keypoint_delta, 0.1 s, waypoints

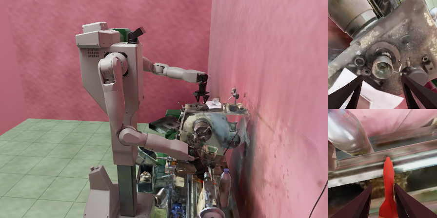R 287 1003 1375, 50 85 -15, -30 1 -95, 38. L 323 670 2015, -1 100 0, -73 -1 68, 67. Base. Head 5 60. Camera 1024, 0 34 94, 100 0 0

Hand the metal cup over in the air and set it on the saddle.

R501498492502500505499500497 L501500500495500503501501497 B500500500 E500501
